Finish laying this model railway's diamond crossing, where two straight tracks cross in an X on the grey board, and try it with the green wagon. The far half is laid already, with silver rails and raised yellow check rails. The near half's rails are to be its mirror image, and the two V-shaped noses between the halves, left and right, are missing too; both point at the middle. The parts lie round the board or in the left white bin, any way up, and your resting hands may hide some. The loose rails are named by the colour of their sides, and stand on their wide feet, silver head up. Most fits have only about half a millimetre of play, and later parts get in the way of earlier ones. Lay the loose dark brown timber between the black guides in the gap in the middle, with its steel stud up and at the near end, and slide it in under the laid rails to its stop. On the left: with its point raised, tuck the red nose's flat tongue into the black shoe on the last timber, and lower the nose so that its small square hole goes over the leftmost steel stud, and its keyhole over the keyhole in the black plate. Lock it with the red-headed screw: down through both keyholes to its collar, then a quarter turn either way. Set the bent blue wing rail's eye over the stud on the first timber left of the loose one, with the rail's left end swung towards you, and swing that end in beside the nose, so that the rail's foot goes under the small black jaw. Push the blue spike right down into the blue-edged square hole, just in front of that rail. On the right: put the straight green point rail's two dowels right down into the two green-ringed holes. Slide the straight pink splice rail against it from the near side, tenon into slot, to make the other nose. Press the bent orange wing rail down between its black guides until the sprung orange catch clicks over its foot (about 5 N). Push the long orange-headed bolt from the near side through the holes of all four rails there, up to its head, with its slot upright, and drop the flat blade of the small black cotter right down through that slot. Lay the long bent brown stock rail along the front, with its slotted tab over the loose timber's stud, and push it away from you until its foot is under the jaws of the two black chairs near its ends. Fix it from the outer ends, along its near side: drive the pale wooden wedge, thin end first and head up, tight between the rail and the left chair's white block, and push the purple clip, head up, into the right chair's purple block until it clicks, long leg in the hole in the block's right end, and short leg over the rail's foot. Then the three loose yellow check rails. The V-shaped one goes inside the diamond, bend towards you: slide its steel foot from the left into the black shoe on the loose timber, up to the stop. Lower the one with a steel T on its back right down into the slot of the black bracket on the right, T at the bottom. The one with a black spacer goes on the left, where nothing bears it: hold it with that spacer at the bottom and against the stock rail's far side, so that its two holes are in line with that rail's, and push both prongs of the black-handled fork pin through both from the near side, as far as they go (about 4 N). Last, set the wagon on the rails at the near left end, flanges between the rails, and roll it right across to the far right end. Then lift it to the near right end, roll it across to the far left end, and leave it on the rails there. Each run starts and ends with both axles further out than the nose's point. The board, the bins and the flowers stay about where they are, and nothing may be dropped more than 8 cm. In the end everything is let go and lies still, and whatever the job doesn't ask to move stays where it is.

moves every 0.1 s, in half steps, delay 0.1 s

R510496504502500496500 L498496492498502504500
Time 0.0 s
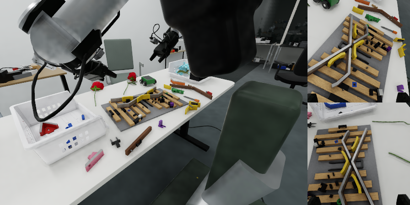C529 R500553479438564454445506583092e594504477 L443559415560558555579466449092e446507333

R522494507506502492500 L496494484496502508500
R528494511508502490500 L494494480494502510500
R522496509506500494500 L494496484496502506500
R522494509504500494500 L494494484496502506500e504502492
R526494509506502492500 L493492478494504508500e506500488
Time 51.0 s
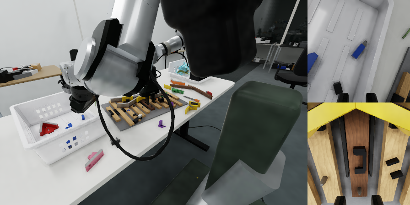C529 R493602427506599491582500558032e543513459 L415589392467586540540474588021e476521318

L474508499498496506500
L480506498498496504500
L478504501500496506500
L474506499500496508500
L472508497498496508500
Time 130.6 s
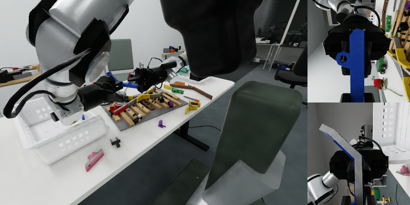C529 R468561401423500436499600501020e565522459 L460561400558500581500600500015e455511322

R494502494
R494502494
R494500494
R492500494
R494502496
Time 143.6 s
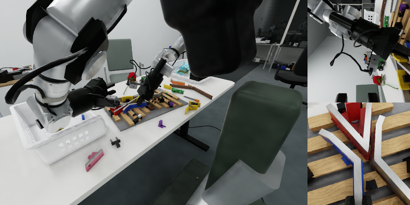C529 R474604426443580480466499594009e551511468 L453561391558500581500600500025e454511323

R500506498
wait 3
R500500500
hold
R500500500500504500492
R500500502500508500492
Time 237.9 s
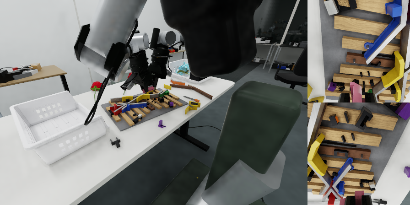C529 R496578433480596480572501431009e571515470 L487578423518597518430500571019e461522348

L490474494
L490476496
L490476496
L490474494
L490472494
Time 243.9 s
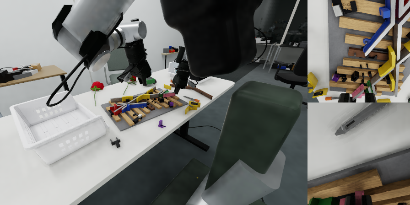C529 R534603462475597494523500403009e609511462 L484568421517597518430500571019e449513349

hold
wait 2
R498504500
R496506502
R496504504
R496502504
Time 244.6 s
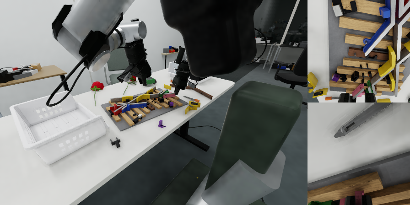C529 R534604462475597494523500403009e608511461 L484568421517597518430500571019e449513349

R496500504
R496500504
R496500504
R496500506
R496500506
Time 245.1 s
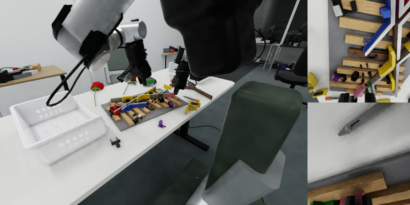C529 R533604463475597494523500403009e607512462 L484568421517597518430500571019e449513349

R496500506
R496500504
R496500504
R496500504
R496500506
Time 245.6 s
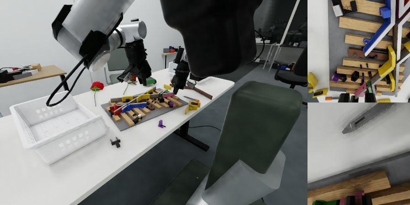C529 R532604464475597494523500403009e607512462 L484568421517597518430500571019e449513349

R496500506
R496500506
R496500504
R496500504
R498500504
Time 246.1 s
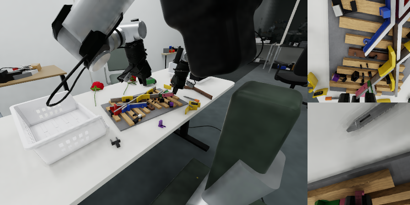C529 R531604465475597494523500403009e606512463 L484568421517597518430500571019e449513349

hold
hold
hold
R498498502500502500514
R498498502500502500508
R504472502
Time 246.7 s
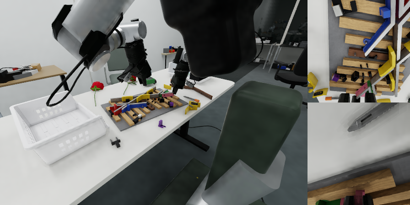C529 R531604466475597494523500403015e606511463 L484568421517597518430500571019e449513349

R512448500
R514464502
R510490502
R506500498
hold
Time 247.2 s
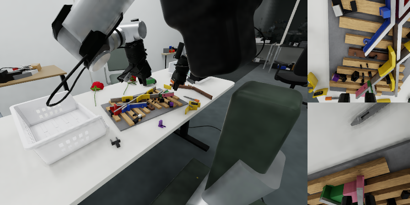C529 R532597466475597494523500403017e609508465 L484568421517597518430500571019e449513349

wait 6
R502500504500494500508 L492500492
R502498508502490500508 L482500484
R502496512504488500505 L477502479
R500498508502492500500 L484502484
R502496516506484500500 L492500490
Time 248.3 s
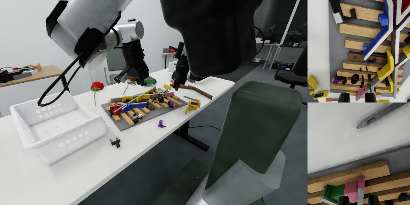C529 R533597467476597494529501404025e609507467 L481568418517597518430500571019e448511346

R505494524508472500500 L496498496
R505496524506478498500 L498500496
R505496526508480498500 L498500496
R507496526508472500500 L496500496
R505496524506478500500
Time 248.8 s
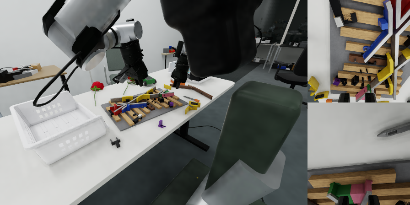C529 R534596471478597494549506413025e607503471 L480568417517597518430500571019e447511344

R507498526508480500500 L498500498
R507498528508474500500 L498500496
R507498526508478498500 L498500496
R505496528508478500500 L496500496
R505498528508474500500 L496500498
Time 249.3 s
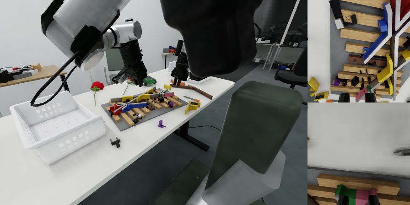C529 R536595477479598496566511426025e606500475 L479568416517597518430500571019e447510343

R507498530508478498500e498494506 L498500498
R505498528506478500500e498494506 L498500496
R505498526506478500500 L496500496
R507498528508480500500 L496500496
R505498528508478500500
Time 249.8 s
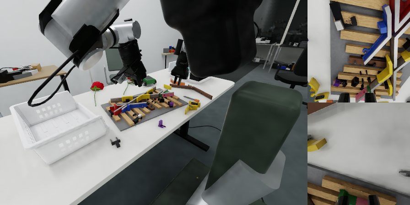C529 R538594483481598498581515443025e605497477 L479568415517597518430500571019e446510342

R509500530506474498500 L498500496
R507498530506478500500
R505498532508478500500 L498500498
R507500530508476500500 L498500498
R505500530508478500500 L496500496
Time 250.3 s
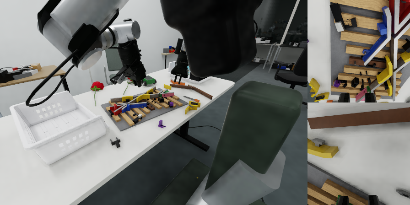C529 R540594490482598500592517464025e604494480 L478568415517597518430500571019e446509342

R507500530508478500500 L496500496
R507500530506476500500 L496500496
R507500530506478498500
R505500530508478500500 L498500496
R505500530508476500500 L498500496
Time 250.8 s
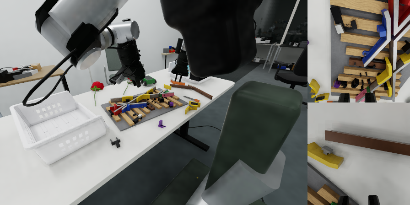C529 R542594497482598502597518486025e603492482 L477568414517597518430500571019e446509341

R507500530508478500500 L498500496
R505500530508478500500 L498500498
R507500530508476500500 L496500498
R507500530506478500500 L496500496
R507500530506478498500 L496500496
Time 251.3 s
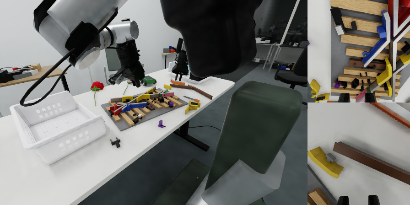C529 R544595504482598504598518510025e602491483 L477568413517597518430500571019e446509340

R507502532508476500500 L498500496
R505502530508478500500 L498500498
R507502528508478500500 L498500496
R505502530508476500500 L496500496
R507502528506478500500 L496500496
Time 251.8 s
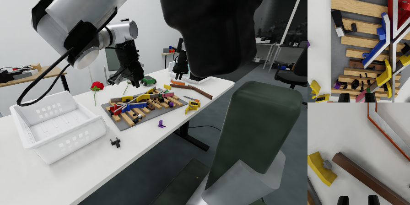C529 R546595511481598507593515533025e600490484 L476568413517597518430500571019e445508339

R503502526506478500500
R503504528508476500500 L498500496
R503504524506478500500
R505504524506478500500 L496500496
R503504524508476500500 L496500498
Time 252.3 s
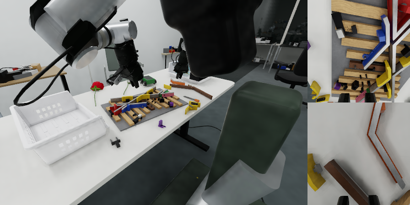C529 R548596517481598508583512554025e599490484 L475568412517597518430500571019e445508338

R503504524508478500500 L498500498
R500504520506480500500 L498500496
R500504518504482500500 L498500496
R500504516504484502500 L498500498
R500504516504486502500 L498500498
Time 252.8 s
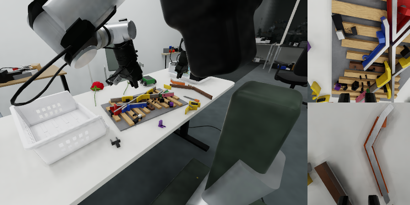C529 R549597523480597510571508570025e597491484 L475568411517597518430500571019e445507337

R500502510502492500500
R498502508502492500500
R498502510504488500500 L498500498
R500504512504490500500
R498504512504490502500
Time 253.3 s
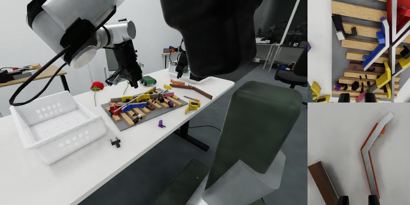C529 R550597526479597511563505578025e596492484 L474568411517597518430500571019e445507337

R496502510504490502500
R498502508502492500500 L498500498
R498502506502494500500
R496502506502494502500
R498504508502492502500
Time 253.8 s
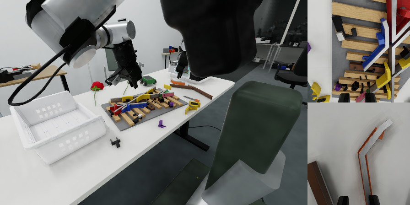C529 R551598528478597511556503583025e595493484 L474568411517597518430500571019e445507337

R500504508502492500500 L498500498
R500504506502492500500
R496504506502492500500
R498504506502492500500
R496502506502492502500 L498500498
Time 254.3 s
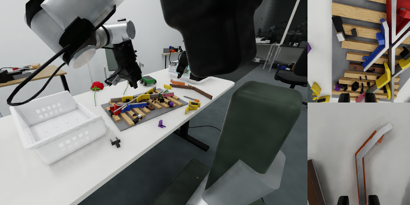C529 R551599530477597511549501587025e594495484 L474568411517597518430500571019e445507336

R498502508502492500500
R500504506
R496502502
R496500500
hold
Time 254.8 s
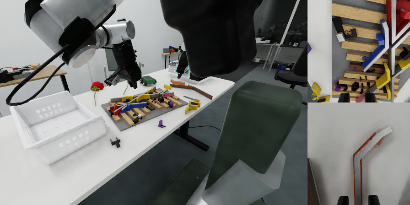C529 R551599531477597512545500589025e593496483 L473568410517597518430500571019e445507336

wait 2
R494512500
R494522502
R492526500
R490526500500502500500
R490526500
R490524500
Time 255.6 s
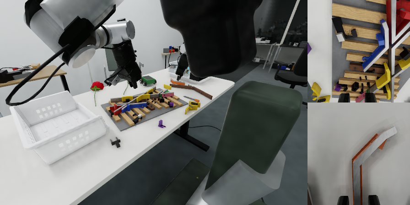C529 R551605532478597512546500589025e588500482 L473568410517597518430500571019e445506336

R492516500
R494512500
R494512500
R494510500
R494508500
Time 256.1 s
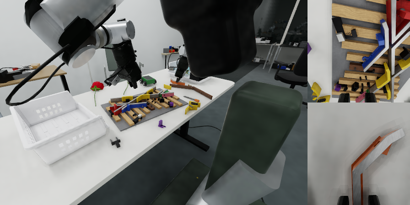C529 R549609532477597512546500589025e582504480 L473568410517597518430500571019e445506336

R498504500
hold
R500502500500500500475
R500502500500500500475
R498500500500500500490
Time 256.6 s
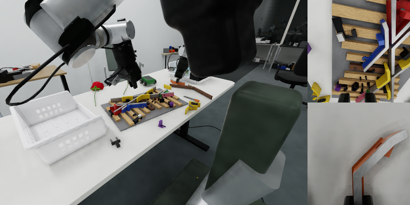C529 R549609532477597512546500589010e580504480 L473568410517597518430500571019e445506336

R498500500500500500492
R500500500500500500492
R500500500500500500492
R500492500
R500482500
R506464504
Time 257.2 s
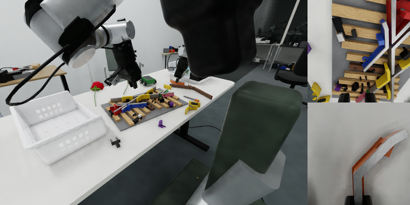C529 R548608531477597511546501589009e582504480 L473568410517597518430500571019e445506336

R508452504
R510468506
R510490506
R506500500
hold
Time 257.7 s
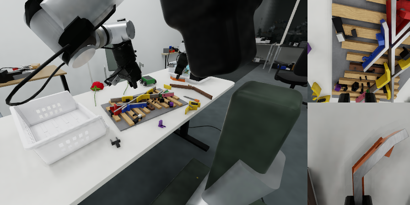C529 R548602532477597512546500589009e589498483 L473568410517597518430500571019e445506336

hold
R504500502
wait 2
R496494492502506500492
R492488484502514500492
R492490484500510500492
R492490484500508500492
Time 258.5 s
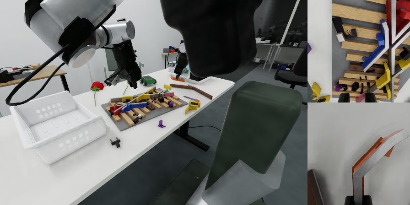C529 R547601530478597514552500586009e591496484 L473568410517597518430500571019e445506336

R487490478500512500492
R487490474500512500492
R487490476500512500492
R487488476500512500492
R492492482500508500492
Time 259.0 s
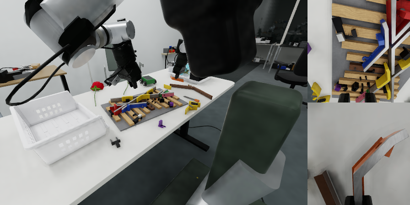C529 R544598524480597516562499578009e594493484 L473568410517597518430500571019e445506336

R492494482500508500492
R489494478500512500492
R485492472500510500492
R487492474500510500492
R485492476498512500492
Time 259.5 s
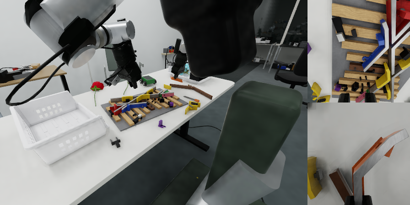C529 R542596519482597519570499572009e596492484 L473568410517597518430500571019e445506336

R485492476498512500492
R483492474500510500492
R483494470500510500492
R483494470500510502492
R483494470500510502492
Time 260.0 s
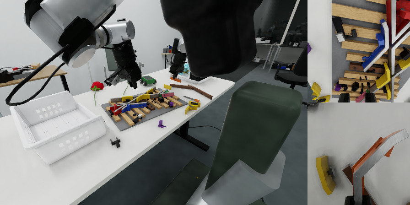C529 R539594513485597521578499563009e596493484 L473568410517597518430500571019e445506336

R483496470498510500492
R481494470498510500492
R483494476500508502492
R483496476500508502492
R485496474498510500492
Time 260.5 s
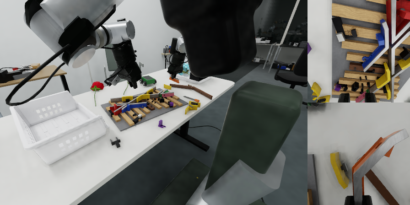C529 R536593507486596522583499555009e596494483 L473568410517597518430500571019e445506336

R481494470498510500492
R481494472500510502492
R479494470500510502492
R483496470498510500492
R481496472498510500492
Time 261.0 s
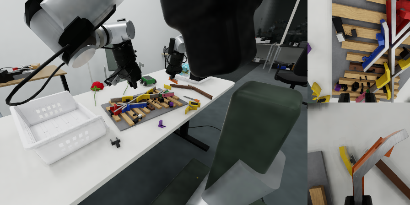C529 R533591501489597523589499546009e595497482 L473568410517597518430500571019e445506336

R479494474500510502492e494522488
R477494473500510502492e494524486
R483498466498510502492
R483496468498510502492
R483496470500510500492
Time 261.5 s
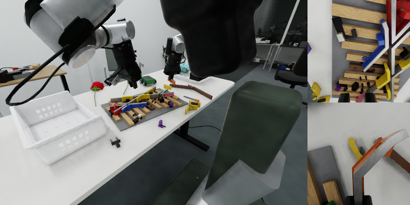C529 R529590495491597524593499537009e593501480 L473568410517597518430500571019e445506336

R481496470500510500492
R479494468498510502492
R479494470498510502492
R479496472500510502492
R479496472500510502492
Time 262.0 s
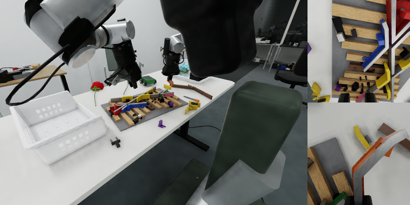C529 R526589488494597525596499527009e590505478 L473568410517597518430500571019e445506336

R479496468500510500492
R479496470500510500492
R477496469498508502492
R481496470498508502492
R481496470500510502492
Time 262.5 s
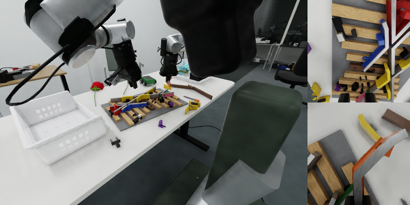C529 R522588482497597526599499517009e586509475 L473568410517597518430500571019e445506336

R481496470500512500492
R479498468498510500492
R479498470498510502492
R483498472500512502492
R483498472500510500492
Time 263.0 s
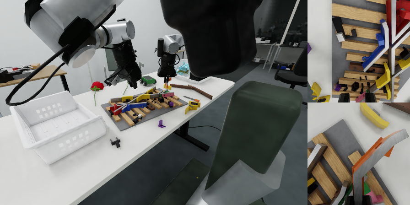C529 R519588475499596526600499506009e582513472 L473568410517597518430500571019e445506336

R483498474498508500492
R483500476500510502492
R483500474500512500492
R481500468498512500492
R479500470500512502492
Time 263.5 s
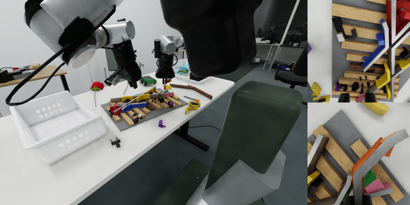C529 R515588469502596526600499496009e577516468 L473568410517597518430500571019e445506336

R483500472500512500492
R483500470498512500492
R486500480500506500492
R488500482500506500492e480498500
R485502478500512500492e476500499
